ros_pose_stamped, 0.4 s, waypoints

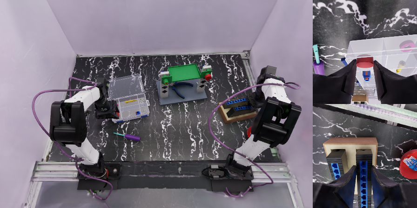R 304 -451 82, 10 -32 -94, -97 -23 -3, 27. L 284 251 40, 0 -3 -100, 99 12 0, 30. Camera -186 13 939, 51 2 -86, 1 -100 -2
right_pose: {position: {x: 0.3037, y: -0.4506, z: 0.0824}, orientation: {x: 0.773, y: -0.611, z: 0.142, w: 0.096}}
right_gripper: {position: 0.0272}
left_pose: {position: {x: 0.2836, y: 0.2512, z: 0.0404}, orientation: {x: 0.664, y: 0.747, z: -0.012, w: 0.012}}
left_gripper: {position: 0.0303}

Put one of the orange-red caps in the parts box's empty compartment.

right_pose: {position: {x: 0.3028, y: -0.4421, z: 0.0666}, orientation: {x: 0.770, y: -0.602, z: 0.173, w: 0.125}}
right_gripper: {position: 0.0143}
left_pose: {position: {x: 0.2838, y: 0.2508, z: 0.0318}, orientation: {x: 0.661, y: 0.750, z: -0.010, w: 0.017}}
left_gripper: {position: 0.0457}
